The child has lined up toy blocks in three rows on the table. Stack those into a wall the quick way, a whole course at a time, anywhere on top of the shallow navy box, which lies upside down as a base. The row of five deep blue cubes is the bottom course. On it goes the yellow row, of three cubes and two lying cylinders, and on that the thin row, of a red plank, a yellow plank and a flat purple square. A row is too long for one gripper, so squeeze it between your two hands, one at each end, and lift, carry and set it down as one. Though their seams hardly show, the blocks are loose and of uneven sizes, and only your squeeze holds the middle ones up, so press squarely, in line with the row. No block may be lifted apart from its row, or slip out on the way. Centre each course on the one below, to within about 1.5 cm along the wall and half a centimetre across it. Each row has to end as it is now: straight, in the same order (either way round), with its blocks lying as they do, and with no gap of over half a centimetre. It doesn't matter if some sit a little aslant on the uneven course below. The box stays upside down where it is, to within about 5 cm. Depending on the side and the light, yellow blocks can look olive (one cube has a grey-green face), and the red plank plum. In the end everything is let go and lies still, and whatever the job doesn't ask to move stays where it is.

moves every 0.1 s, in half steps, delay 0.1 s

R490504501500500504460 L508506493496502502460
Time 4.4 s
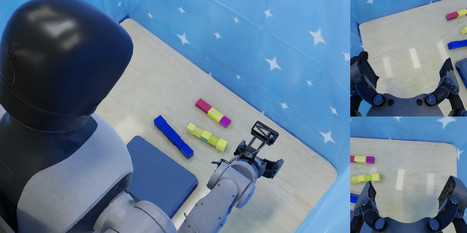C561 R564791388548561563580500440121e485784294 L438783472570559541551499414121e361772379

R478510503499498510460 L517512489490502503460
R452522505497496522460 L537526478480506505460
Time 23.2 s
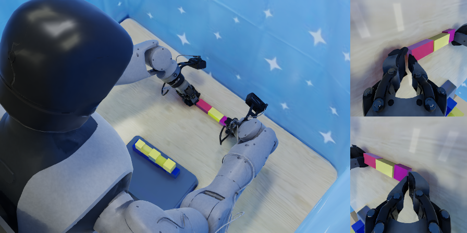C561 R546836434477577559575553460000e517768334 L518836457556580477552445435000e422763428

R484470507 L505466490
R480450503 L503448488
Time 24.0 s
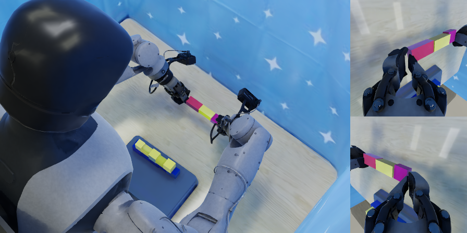C561 R535815424476578558576552460000e514775318 L507816446556580480555446436000e402771423

R414464435504494504500e502506410 L432460416498500496500
R413474429500492502500 L432468412
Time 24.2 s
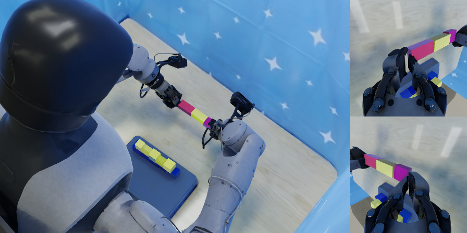C561 R528810418476577559575553461000e514777310 L500811439557580480555445437000e393774420

R409480430500492502500 L430474412498500498500e407496480
R407482430502492502500 L428478412e405488482
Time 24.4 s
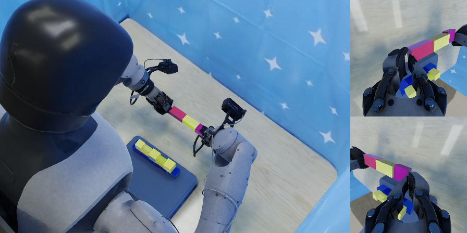C561 R521808410475578558576553462000e513777301 L493808432557580481556445438000e385774416

R409486428500492502500e494486410 L426482409
R409490426500494502500e500476408 L428486408498502498500
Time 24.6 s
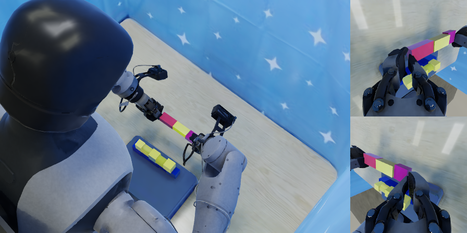C561 R513806403475577558576553463000e511777293 L485807425557580482557446438000e375773414

R409496426500492502500 L430490412
R411500430500492504500 L432494414496502498500
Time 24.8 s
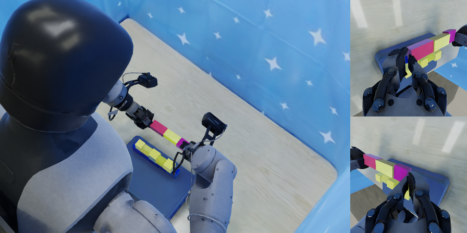C561 R506805396475578558577552464000e511775284 L478806417557580483557446438000e366772409

R433500450500494504500 L452494435
R450498467500496504500 L471494454
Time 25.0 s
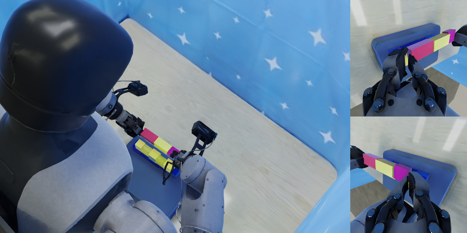C561 R500806390474578557578552464000e508773277 L471806411557580483557446438000e359769405

R467496486 L490492473
R478494495e503494492 L499492482
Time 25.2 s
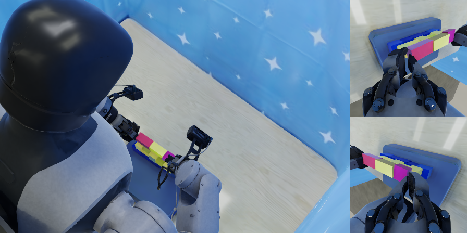C561 R497806387474578557578552464000e507772274 L468807408557580482557446439000e356768403

R484494501e508496497 L503492488
R482494501502496504500 L503492488
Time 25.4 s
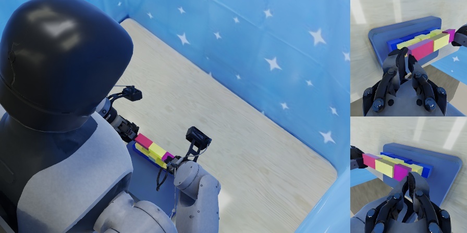C561 R497806387474578557578552464000e507772274 L468807408557580482557446439000e355768402

R482494501 L503492488
R482494501 L503492488
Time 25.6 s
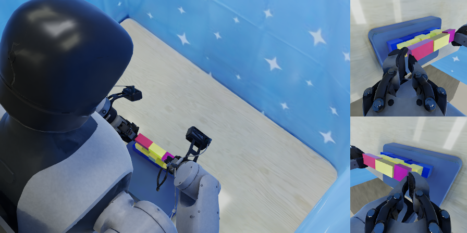C561 R497806387474578557578552464000e508771273 L468807407557580482557446439000e355768402

R482494503 L503492490
R484494503 L505492490
R484494503 L505492488
R482494501 L503492488
R482496501 L503492488
R482496501 L503492488
R484494503 L505492488
R480498499 L501496486
R478504497 L499500484
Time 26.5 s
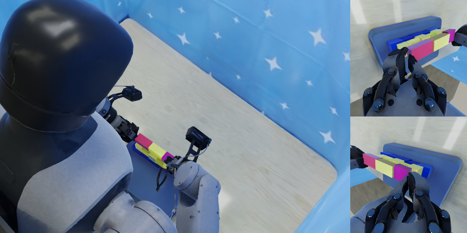C561 R496806387474578557578552464000e508771273 L468807407557580482557446439000e355768402

R478508497 L499506486
R480512499 L503508488
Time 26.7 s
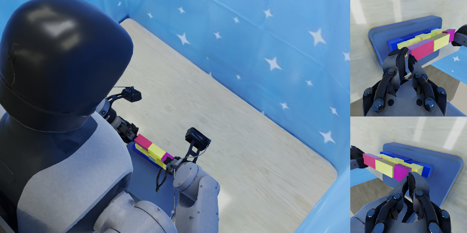C561 R496807386474578557578552464000e507771273 L467808407557580482557446439000e355767402

R482510501 L503506488
R484506501 L503500486
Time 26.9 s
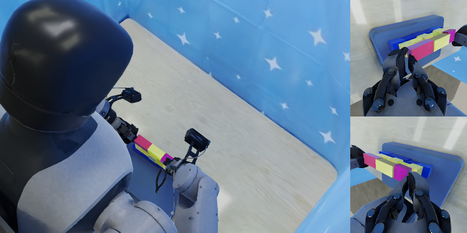C561 R496808386474578557578552465000e507771272 L467809407557580482557446438000e354767401

R490502499 L501500492
R496502498 L498502498
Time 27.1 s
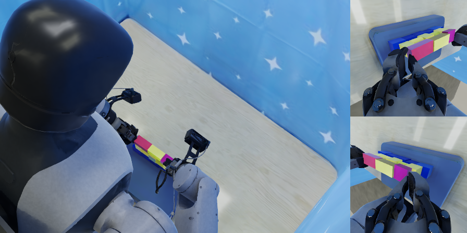C561 R496809386474578557578552465000e507771272 L467810407557580482557446438000e354767401

R502502496 L494500504
R508502493 L491500509
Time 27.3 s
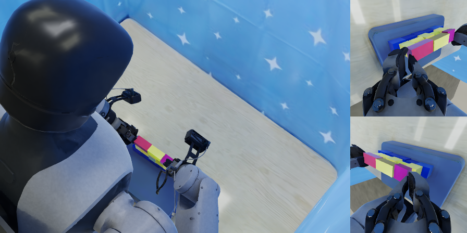C561 R495809386472577557577553466000e507771272 L467810407558579481556444438000e354767401

R524484496500502498500 L491482523504500500500
R536466502502504494500 L494466534506498500500
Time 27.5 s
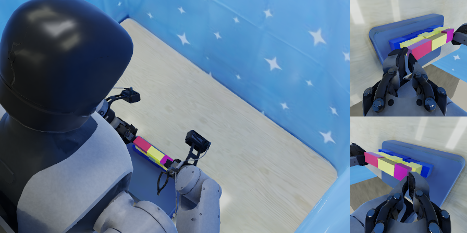C561 R496809385472577557577554466000e507770271 L466809408558579481556444438000e353766401

R548446525507504484540 L511442549516496497540
R555436541511504477540 L526432562526496496540
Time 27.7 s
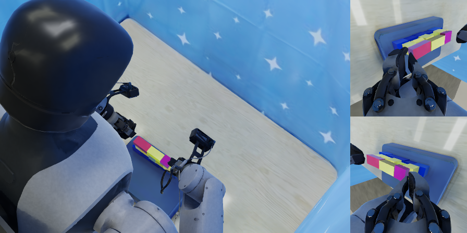C561 R500805386475577558578551465005e509770272 L466805412558580484556446437005e353766404

R543448539509504481540 L529446550522498497540
R526470530505502488540 L522468533514500497540
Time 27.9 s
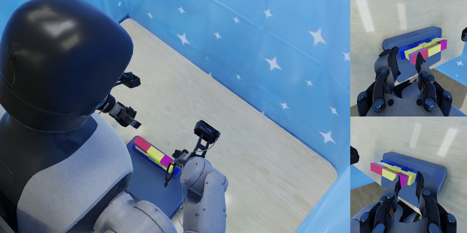C561 R506799390482577561582546465035e512770275 L469799418559580492557451434036e356766408

R509486515504500494540 L511486515506500500540
R504496506502500498540e510494501 L502496506502500500540
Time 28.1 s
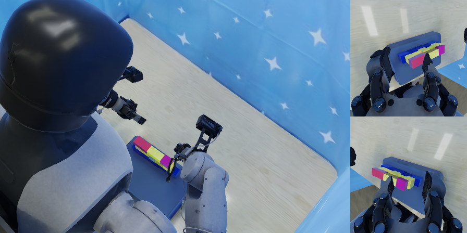C561 R508796392485577562583544466064e514770278 L471796421560580495557453432064e358767410

R500500502500500500540e508494497 L500500500500500500540
R502502500500500500534 L498500500500500500534
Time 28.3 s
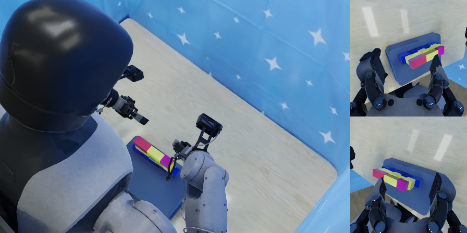C561 R508796393486576563583544466093e515770278 L471796421560580495557454432093e358767411

R502502500500500500520 L498500500500500500519
R502502498500500500507 L498500500500500500506
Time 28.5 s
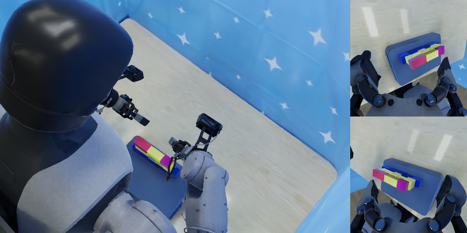C561 R508796393485576563583544466116e515770278 L471796421560580495557454432116e358767411

hold
hold
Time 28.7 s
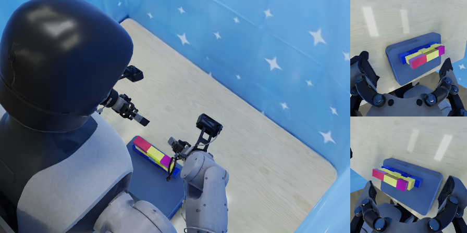C561 R508796393485576563583544466119e515770278 L471796421560580495557454432119e358767411

hold
hold
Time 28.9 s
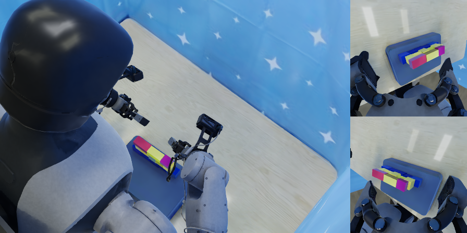C561 R508796393485576563583544466119e515770278 L471796421560580495557454432119e358767411

hold
hold
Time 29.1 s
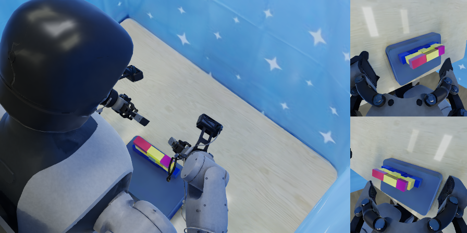C561 R508796393485576563583544466119e515770278 L471796421560580495557454432119e358767411

hold
hold
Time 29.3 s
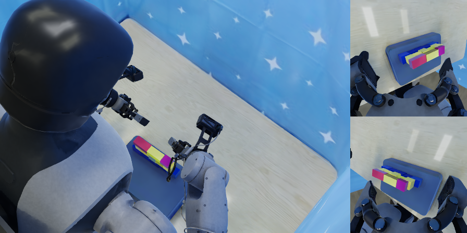C561 R508796393485576563583544466119e515770277 L471796421560580495557454432119e358767411

hold
hold
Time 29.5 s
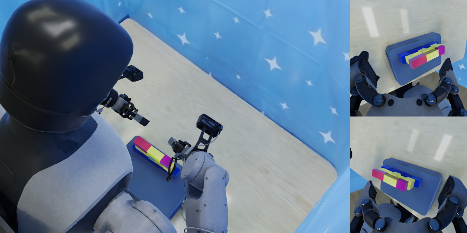C561 R508796393485576563583544466119e515770277 L471796421560580495557454432119e358767411

hold
hold
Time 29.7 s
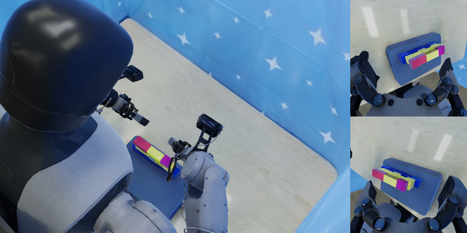C561 R508796393485576563583544466119e515770277 L471796421560580495557454432119e358767411

done
